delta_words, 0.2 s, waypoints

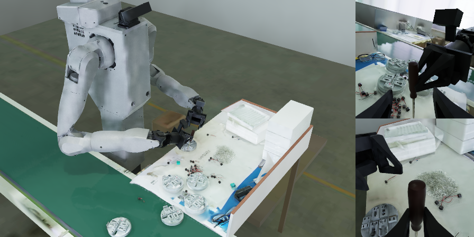R 65 1182 1557, 77 34 54, 52 15 -84, 15. L 87 1157 1619, -15 -1 -99, -96 -22 15, 47. Camera 1348, 0 56 83, 100 0 0

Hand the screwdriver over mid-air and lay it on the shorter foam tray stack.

R right 0 tipaway 0 close 15 L right 0 open 1
